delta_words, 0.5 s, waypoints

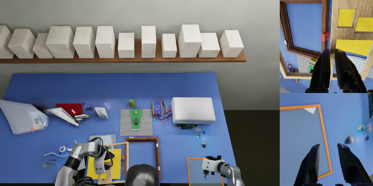R 349 1021 126, -31 87 39, 22 -34 92, 27. L -153 955 136, 36 93 -7, -93 36 -5, 8. Camera 1095, -1 89 46, 100 1 0

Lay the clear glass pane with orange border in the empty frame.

R left 1 up 5 away 3 tipaway 1 ccw 1 tipright 1 close 1 L right 0 close 8
